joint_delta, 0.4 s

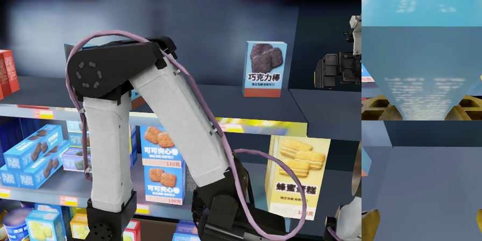R joints -17 52 65 -48 -16 -11, 274 -248 319, 84 3 -55, 4 -100 0, 94. L joints -95 93 36 -43 -69 -101, 137 6 89, 93 -1 -36, -2 -100 -1, 34. Camera -401 4 487, 91 15 -38, 16 -99 0

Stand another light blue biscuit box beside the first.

L603436405835507814489
